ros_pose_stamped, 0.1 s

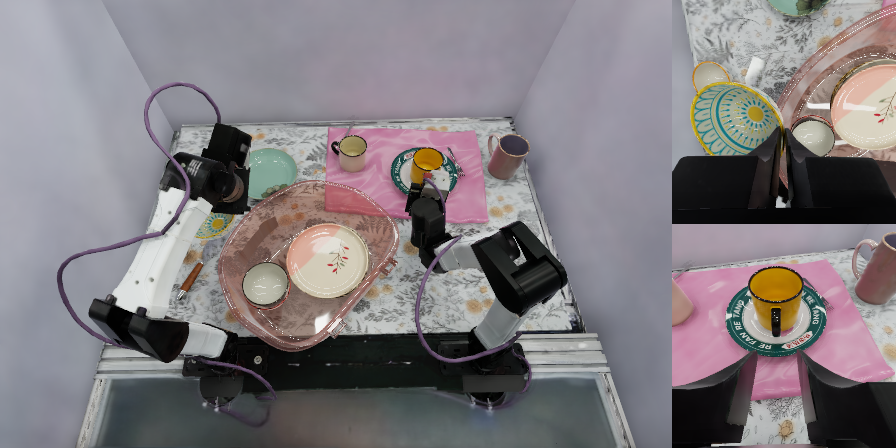R 410 -207 103, 97 -21 -15, -22 -98 1, 42. L 270 253 262, 52 13 -85, 0 -99 -16, 3. Camera -183 16 952, 51 2 -86, 0 -100 -3
right_pose: {position: {x: 0.4097, y: -0.2067, z: 0.1028}, orientation: {x: 0.753, y: -0.080, z: 0.649, w: 0.073}}
right_gripper: {position: 0.0419}
left_pose: {position: {x: 0.2698, y: 0.2530, z: 0.2623}, orientation: {x: -0.961, y: 0.020, z: -0.267, w: 0.075}}
left_gripper: {position: 0.0033}

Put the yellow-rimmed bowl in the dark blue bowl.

right_pose: {position: {x: 0.4097, y: -0.2067, z: 0.1025}, orientation: {x: 0.753, y: -0.081, z: 0.649, w: 0.073}}
right_gripper: {position: 0.0424}
left_pose: {position: {x: 0.2468, y: 0.2192, z: 0.2657}, orientation: {x: -0.962, y: 0.015, z: -0.263, w: 0.073}}
left_gripper: {position: 0.0000}
